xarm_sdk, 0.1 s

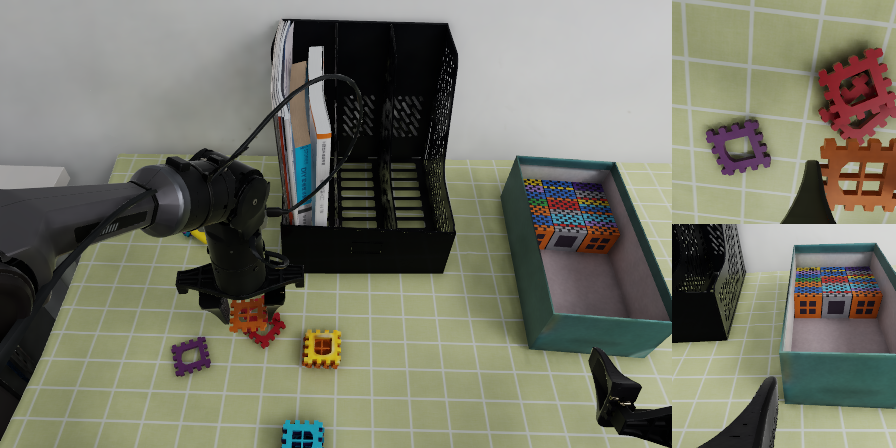R 169 -293 151, 93 3 -36, 1 -100 -5, 100. L 270 141 73, -2 2 -100, 10 -100 -2, 47. Camera -55 34 629, 65 -1 -76, 1 -100 1
right.set_servo_cartesian([169.2, -293.1, 150.7, -172.3, -68.6, -6.7])
right.set_gripper_position(850)
left.set_servo_cartesian([269.7, 141.2, 72.5, -178.7, 1.1, 5.5])
left.set_gripper_position(397)

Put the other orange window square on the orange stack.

right.set_servo_cartesian([169.3, -293.3, 151.0, -172.7, -68.6, -6.4])
left.set_servo_cartesian([261.4, 98.0, 78.6, -179.2, 1.2, 3.6])
left.set_gripper_position(296)
